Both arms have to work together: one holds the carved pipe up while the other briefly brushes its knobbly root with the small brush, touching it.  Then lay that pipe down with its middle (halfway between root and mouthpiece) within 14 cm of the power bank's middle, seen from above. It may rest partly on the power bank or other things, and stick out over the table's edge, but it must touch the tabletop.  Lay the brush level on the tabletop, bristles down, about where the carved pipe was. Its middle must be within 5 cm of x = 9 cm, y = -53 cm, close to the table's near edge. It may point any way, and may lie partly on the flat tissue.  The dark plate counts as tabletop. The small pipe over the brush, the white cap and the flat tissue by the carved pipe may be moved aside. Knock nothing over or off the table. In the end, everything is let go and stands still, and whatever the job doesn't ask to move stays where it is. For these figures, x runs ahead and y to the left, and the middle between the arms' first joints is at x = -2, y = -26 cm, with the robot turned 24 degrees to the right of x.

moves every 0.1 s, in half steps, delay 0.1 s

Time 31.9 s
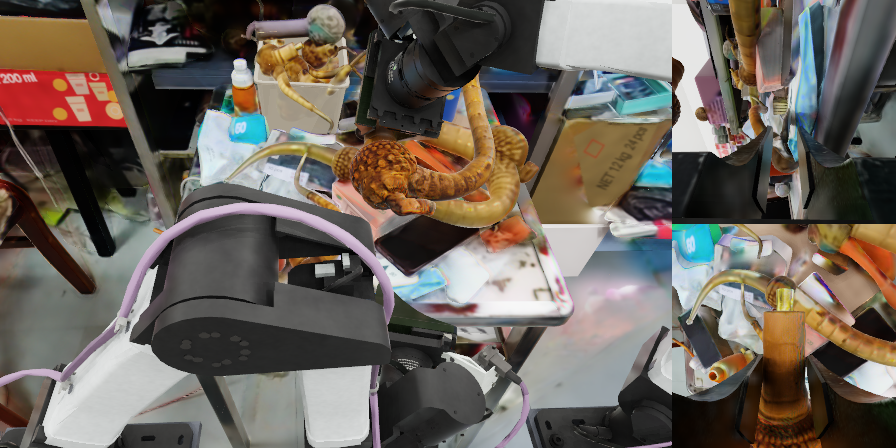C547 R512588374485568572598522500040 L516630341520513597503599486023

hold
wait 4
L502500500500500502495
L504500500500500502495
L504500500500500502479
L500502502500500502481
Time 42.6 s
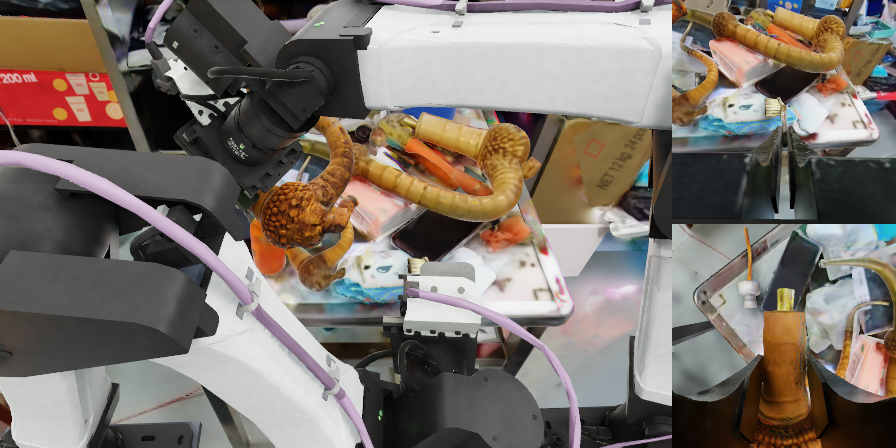C547 R469597354453575546556485581040 L526608327512501599596475488004

R385550436513458489490 L573542496477512345496
R379552435515462493490 L566538498481510350496
R386554444513468493490 L564534498484510362496
R397554457510472495490 L562526499487510370496
R423558485507480493490 L558520501490510391496
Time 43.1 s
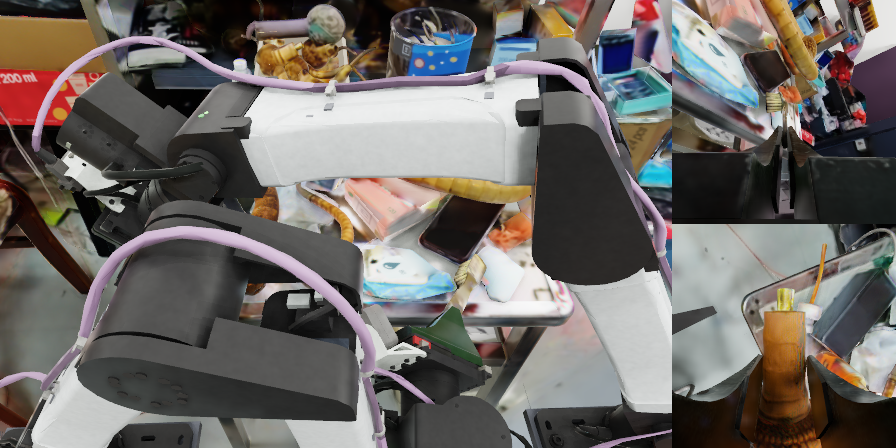C547 R449611341451578537533477591040 L532618327508500600552414496004

R452564502503486488490 L550520502490508405496
R471566510499490486490 L540522505493508423496
R485566513495492484490 L536526505493508437496
R493554515491492485490 L530526505496510453496
R496544518491494489490 L526526504497510466496
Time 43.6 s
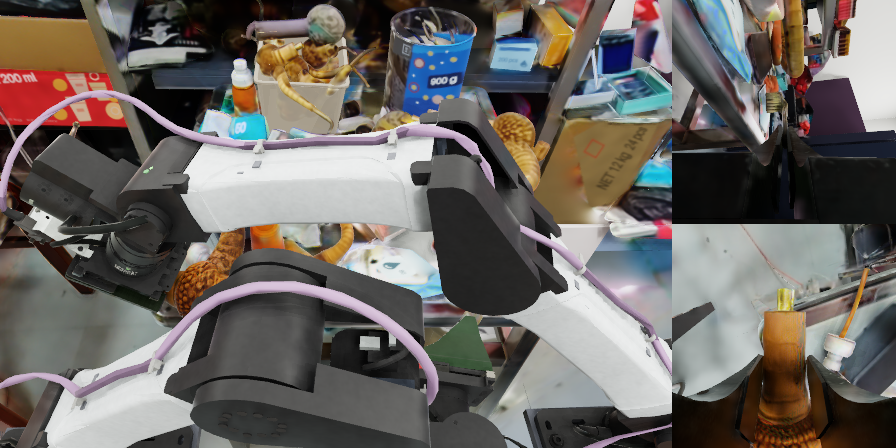C547 R440624339454582534526476594040 L537623328507500600514401499004

R499526512495494493490 L524518504498510472496
R498512504496494496490 L524512504498510478496
R494506497498494498490 L522508502500510482496
R492504495498494498490 L522508502499510484496
R492506497 L520508502499510486496
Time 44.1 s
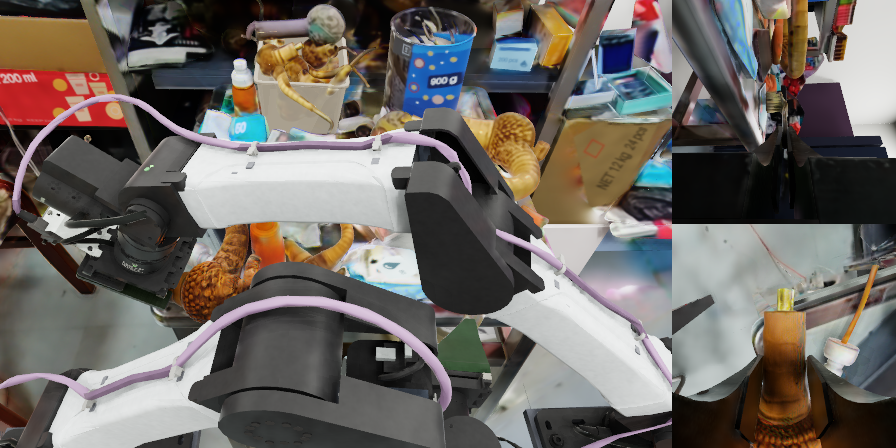C547 R441627342457584531525478594040 L537625328507500600506400499004

R492506497 L520508502499510486496
R494508497 L518506502499510488496
R500508496 L518504500499510490496
R500504498 L518502498499510492496
L516502495500510496496
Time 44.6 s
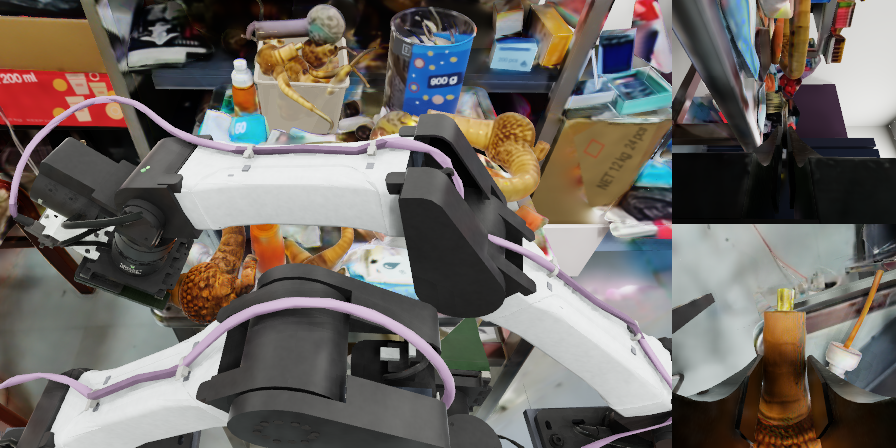C547 R440628342457585530523478595040 L538626329507500600501400500004

L512502495500508500496
L506502497
hold
hold
hold
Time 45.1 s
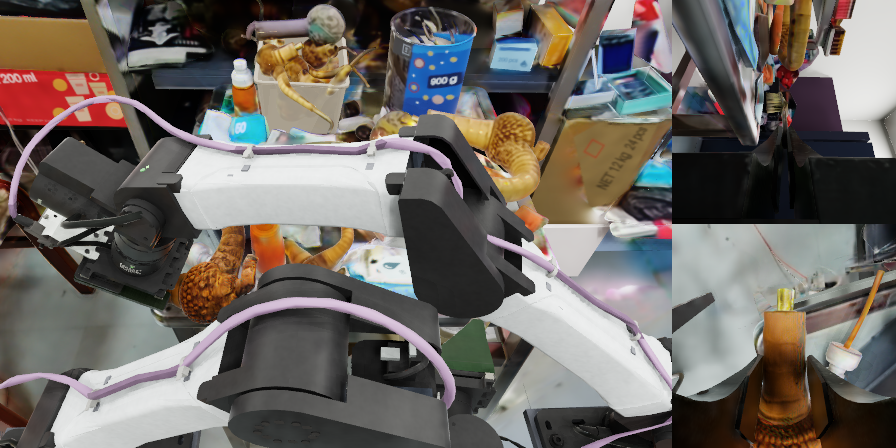C547 R440628342457585530522478595040 L540626328512500599499400500004

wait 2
R498506502
R498510502498500498490
R496514504
R496516504496500496490
R502516502
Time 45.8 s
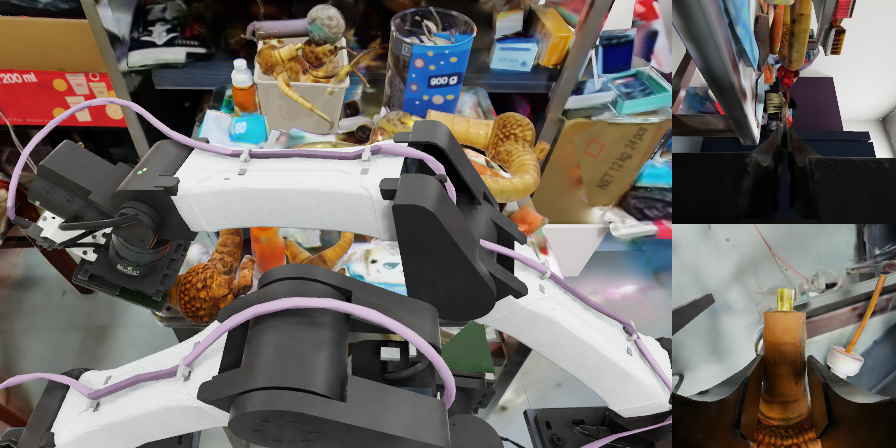C547 R439629342457585529522478595040 L540626328512500599499400500004

R506516503
R510516501
R508518503
R508522503
R508526503
R508530503
R508534503
R508538503
R500500500500500500490
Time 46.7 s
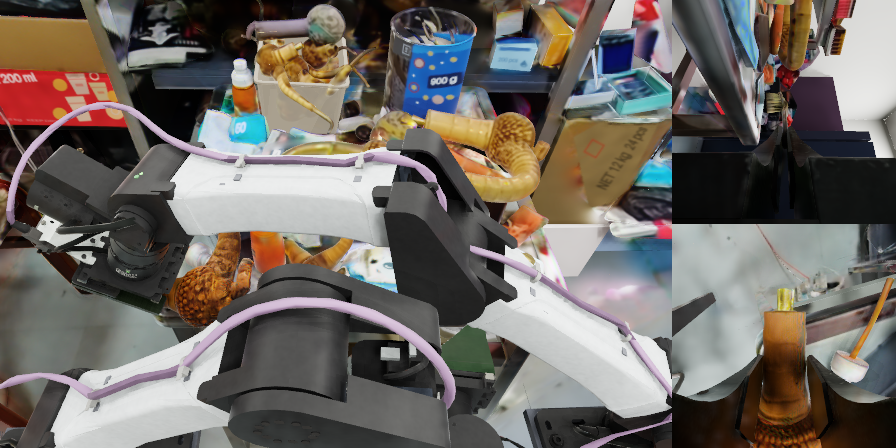C547 R438631342457586529522479595040 L540626328512500599499400500004

hold
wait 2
R502504500
R502506500
R502508500500500500506
R500508500
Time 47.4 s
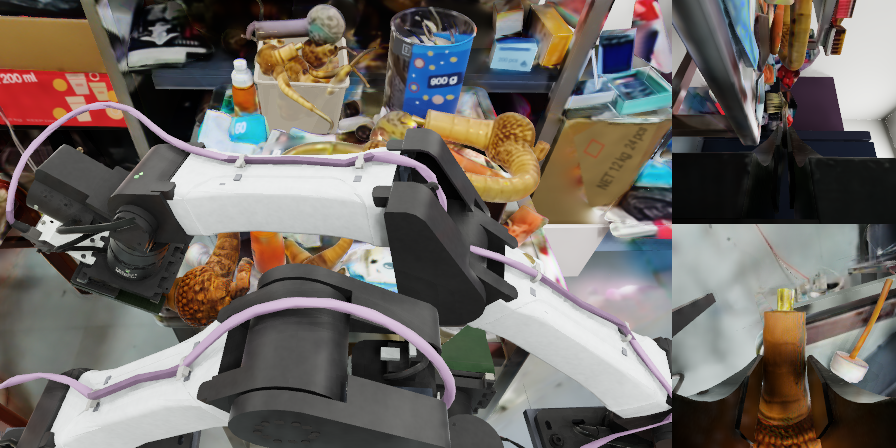C547 R438631342457586529522479595040 L540626328512500599499400500004

R502508500500500500514
R500510500500500500506
R502510500500500500512
R502508500500502500506
R504506498498502500510
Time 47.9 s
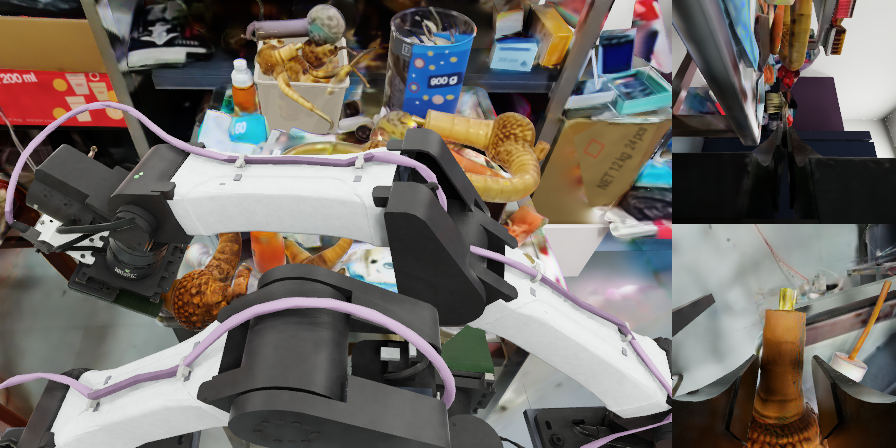C547 R438631342457585529521478595052 L540626328512500599500400500004

R506504497
R511488493
R515470489
R529440487
R542410484
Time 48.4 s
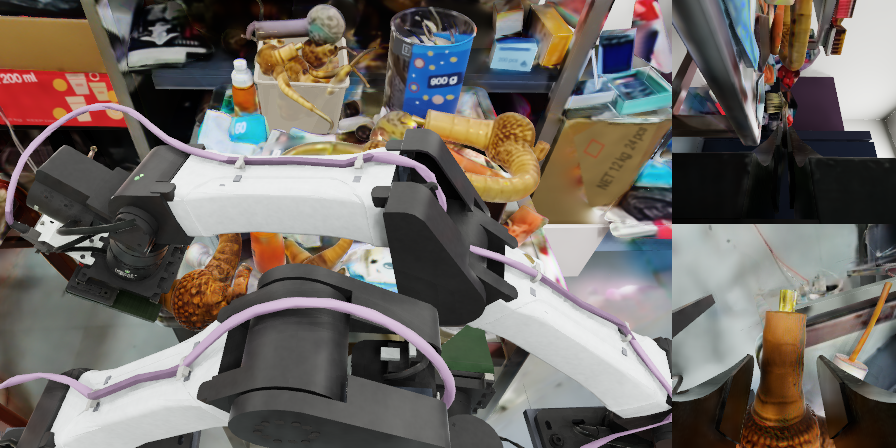C547 R438631342457585529521478595059 L540626328512500599500400500004

R567378496
R582356507
R601358517498504500500
R612370526496508498500
R628394527492516495500
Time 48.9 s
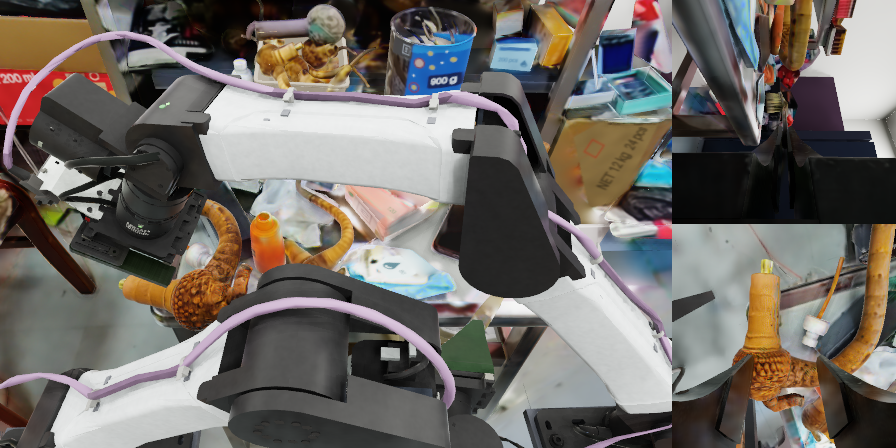C547 R448610343455584531524478595059 L540626328512500599500400500004

R635410520491522493500
R644424511486532495500
R648428505484542497500
R654432505482552498500
R656432508482558500500
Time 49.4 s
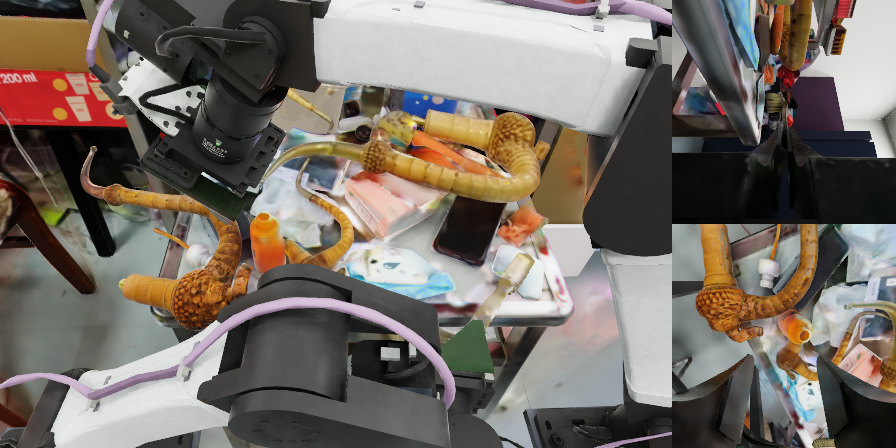C547 R471592349459584535538481590059 L540626328512500599500400500004

R660438508484562501500
R664444506484564499500
R666452505482566498500
R666456503482566498500
R671468499480568498500
